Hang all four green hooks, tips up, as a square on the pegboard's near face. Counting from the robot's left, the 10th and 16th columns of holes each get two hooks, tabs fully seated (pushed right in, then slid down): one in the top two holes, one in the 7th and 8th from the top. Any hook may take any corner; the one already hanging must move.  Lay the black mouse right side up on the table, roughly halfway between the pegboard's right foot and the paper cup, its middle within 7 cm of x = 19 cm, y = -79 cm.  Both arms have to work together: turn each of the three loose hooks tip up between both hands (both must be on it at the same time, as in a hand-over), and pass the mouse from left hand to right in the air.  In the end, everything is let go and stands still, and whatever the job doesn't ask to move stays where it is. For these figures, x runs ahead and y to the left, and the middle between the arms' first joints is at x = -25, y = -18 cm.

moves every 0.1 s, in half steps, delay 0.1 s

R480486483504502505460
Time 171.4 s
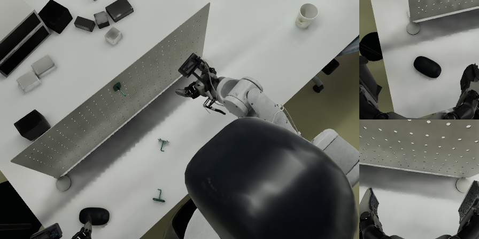C572 R508759372435557550562501579121e604754295 L422757254464560572589498546120e508742170

R461472465509504509460
R447466450511504513460
R462476463507502510460
R462478463506502509460
R456472462507506510460
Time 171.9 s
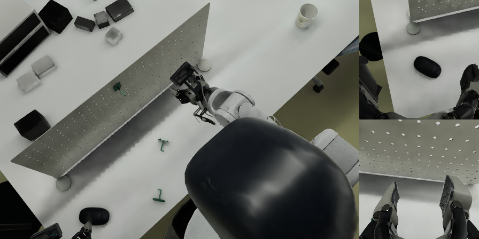C572 R500753365433548557565499576055e601755290 L422757254464560572589498546120e508742170

R445466449509504511476
R461474465506502509489
R461474465507500510500
R458468463509504511500
R447468450509504511500
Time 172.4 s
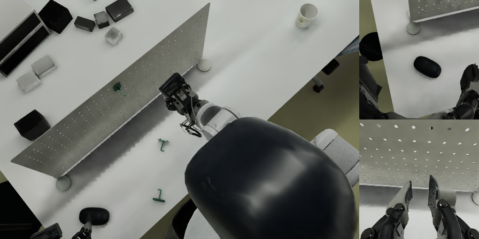C572 R490746356432538563568499573023e596756285 L422757254464560572589498546120e508742170

R461478465507502507500
R461478465507502507500
R455470466509506511500
R447466457509502511500
R462478468507502507500
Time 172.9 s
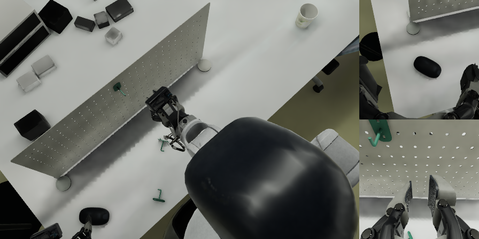C572 R480738347433527569571499570023e588756281 L422757254464560572589498546120e508742170

R442462474511504513500
R418444474514508518500
R439458479509504511500
R475486490
hold
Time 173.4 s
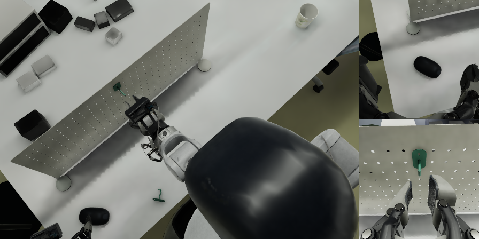C572 R466729341433514573574501567023e577755279 L422757254464560572589498546120e508742170

hold
hold
R489498512
R481498521502498501500
R484498518
R488500516
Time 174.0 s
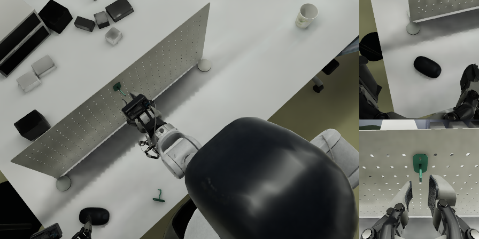C572 R464729344433514573574501568023e575754280 L422757254464560572589498546120e508742170

R487500515
R487498515e489500526
R491498509e494500525
R495498507
R495500504
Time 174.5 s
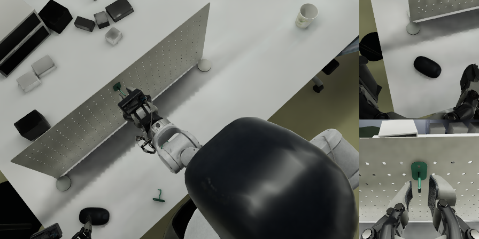C572 R461729347433513573574501568023e573754284 L422757254464560572589498546120e508742170

R497502505
R498502503
R499500502500500500478
R500500500500500500478
R500500500500500500489
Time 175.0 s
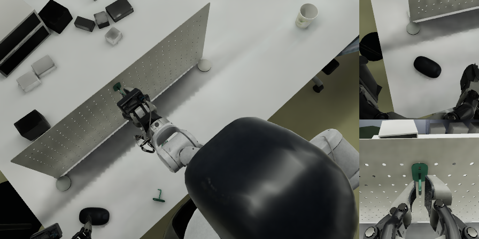C572 R461729347433513573573500568008e572754285 L422757254464560572589498546120e508742170

Re500500510
Re500500510
hold
R500496500
R500494500
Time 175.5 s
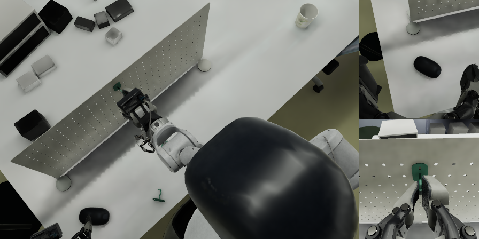C572 R461729347433513573574501568003e572754286 L422757254464560572589498546120e508742170

R500490500
R500486500
R500488500
R500492500
R500494500
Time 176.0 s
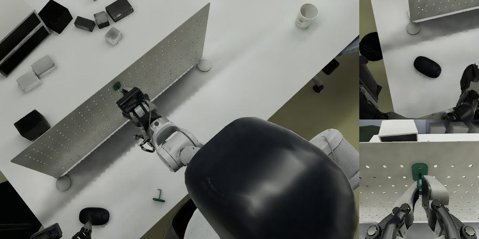C572 R461728347433514573573500568003e572754286 L422757254464560572589498546120e508742170

R500496500
hold
hold
hold
L523508519499510502460
R501498498 L548516536498520506460
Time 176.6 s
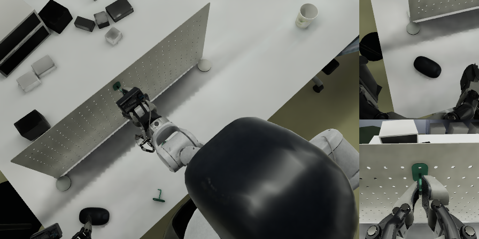C572 R461727347433514573573501568003e571754286 L422758255465560572589498545115e508742170

L561520546498524506460
L544514531499516502460
R501500498 L544514531499516502460
R502500497 L552516537498520506461
R502500497 L562520544499524504476
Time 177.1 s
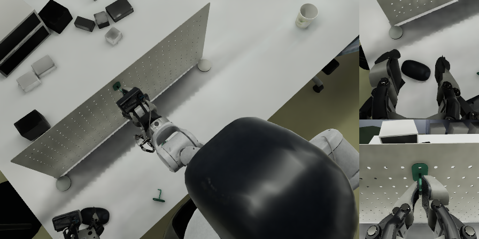C572 R461727347433514573573501568003e572754287 L434762264474560576595504530041e510741169

Re503500510 L546514532499518502489
R501500498e502500511 L544514531499516502500
R501500498 L549518537498520506500
R502500497 L559520544498524506500e478496487
L543514533498518503500e473494483
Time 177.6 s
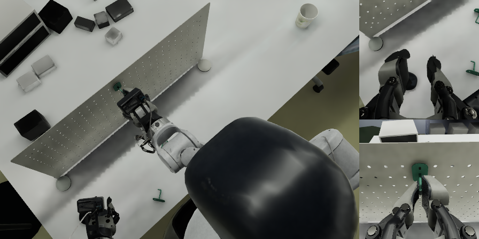C572 R461727347433514573574500568003e572754287 L447766273485560579599508512024e511741169

R503500495 L544514531498518503500
R505500493 L549516537498522506500
R506502495 L560518543499524504500
R505508496 L542514530500516503500e469498492
R506508495 L544514531499518504500e461498492
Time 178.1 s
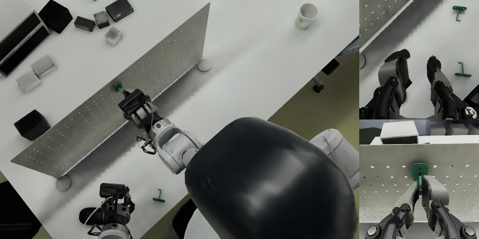C572 R462726346433513573573501568003e573754287 L459769282497560580599512495024e506741168

R506508492 L553518533495522507500
R506508492 L562516541498524506500
R505508496 L542512530499518504500
R510508497 L545514530498518503500e464504506
R512508496 L553518533498522506500e458504512
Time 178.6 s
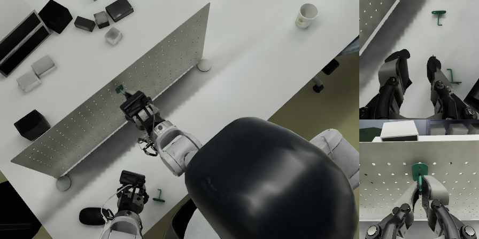C572 R463726344433513573573501568003e574755286 L471773290507562578596516478024e499742170

R513508495 L562518537498524506500
R511508495 L545512527498516503500
R513508502 L545512527499518504500
R517508510497500498498 L556516532498522506500e463508525
R521508515 L567518537499524504500e458508532
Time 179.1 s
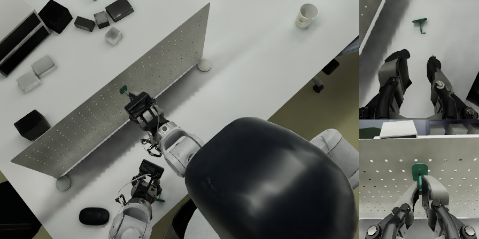C572 R466726344433513573573501568003e577755286 L484777297518564575590520462024e493744174

R516506512 L543512526499518504500
R515508513 L544514524498518506500
R518508516 L555516529498520506500
R522508521498502499498 L568516536499524504500e470510545
R515508513 L546512525499516504500e464502533
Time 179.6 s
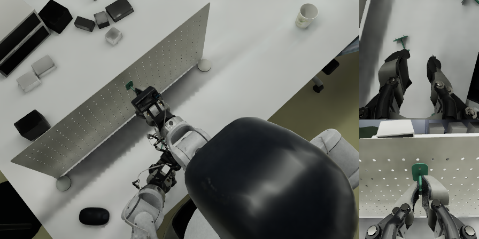C572 R471726348433513573574501568003e580756287 L498782304528566570581523446024e487747182

R515508513 L543512523498518506500
R517508514 L555518527498522506500
R521506519498502496498 L565516533498524506500
R515506513 L547510524498516503500e477502543
R512506514 L547510524499516504500e472498544
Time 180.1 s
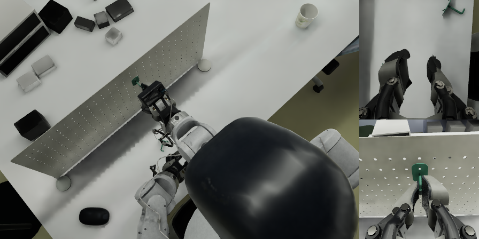C572 R475727351433515573574501567003e583756288 L511785311537568563569525432024e483748193

R512506514 L553518525499522509500
R514506518 L566520532498524506500
R511506513 L549510525499516504500
R506506512 L545510522499516504500e479492551
R505508511 L555516527498522506500e474488565
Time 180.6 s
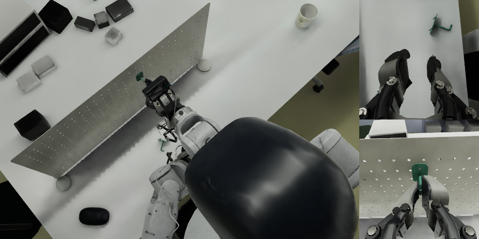C572 R477727355434515573574501567003e585756290 L524789316543571556557527422024e480749205

R505506513 L557516530500522507500
R505506511 L547510524499518504500
R500504507 L533518516498516503500
R495504507 L521524512499514504500e476484541
R495506507 L516524509499512504500e469480537
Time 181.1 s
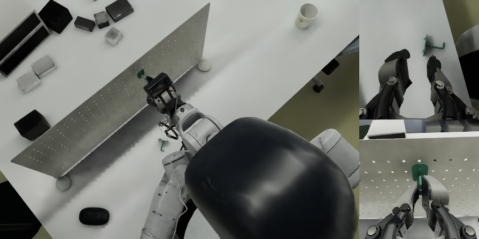C572 R478727357434515573574501567003e585756291 L536793322549573547542527414024e478747218

R497506505 L508520506499510504500
R496506502 L505518506499508504500
R496506502 L509512504500506503500
R496506502 L509510504499506502500e483486524
R498506503 L509510504499506502500e479482527
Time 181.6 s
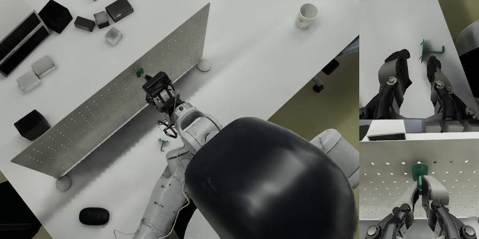C572 R477727358434515573574501567003e584756291 L538798323551575543535528411024e475744224

R499506502 L503510507500506503500
R499506502 L505510503499506502500
R497506500 L503506502
R497506500
hold
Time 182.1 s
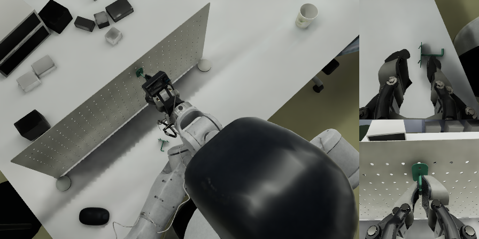C572 R477727358434515573574501567003e584756291 L539800323552576540531527409024e473742228

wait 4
R497500505500500503498 L498506499502502501500
R493500510504500505498 L497514498502506501500
R494500513 L495520497
R496500509 L493520500500504500500
R496498509 L496516502e484486516
